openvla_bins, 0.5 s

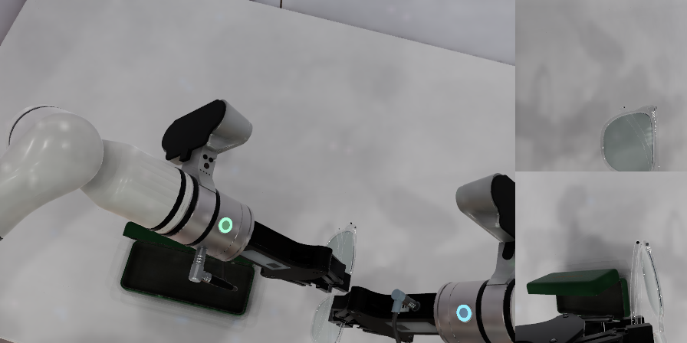R 87 151 657, -61 19 77, 74 48 47, 4. L 79 115 658, 73 42 54, 65 -18 -74, 16. Camera 785, 0 -41 -91

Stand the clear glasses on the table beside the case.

129 130 129 136 126 118 0 125 118 128 121 137 129 64
